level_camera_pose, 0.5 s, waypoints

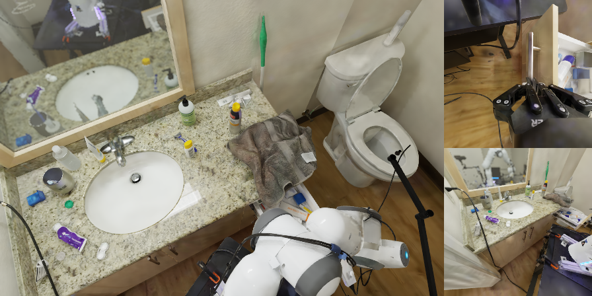R 391 1221 165, -47 86 17, -42 -39 82, 13. Camera 1143, -1 89 46, 100 1 0
R598805291453586517458461582013

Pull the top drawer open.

R599806291454587515458463583003
